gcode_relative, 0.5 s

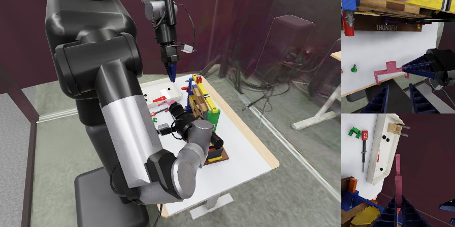R 227 -22 201, -2 94 -35, -28 33 90, 8. L 263 49 292, 1 -49 -87, -3 -87 49, 32. Camera -19 -605 821, 26 64 -72, 92 -38 0

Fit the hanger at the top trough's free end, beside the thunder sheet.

T1 G91 G1 X5.5 Y-5.9 Z2.6 A-6.4 B-11.9 C6.3 S0.0
T2 G91 G1 X6.6 Y23.6 Z37.2 A-13.0 B-3.1 C-2.5 S32.3
